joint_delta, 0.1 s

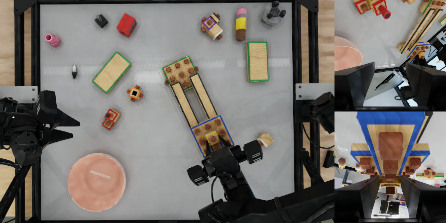R joints 36 114 85 -78 44 104, -85 -132 123, 69 21 -70, -42 90 -14, 31. L joints -10 38 36 -42 0 44, -40 231 194, -13 -73 -68, 63 -59 51, 45. Camera -5 -6 716, 1 1 -100, -1 -100 -1

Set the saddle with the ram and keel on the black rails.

R498498497498498502469 L500500500500500500501
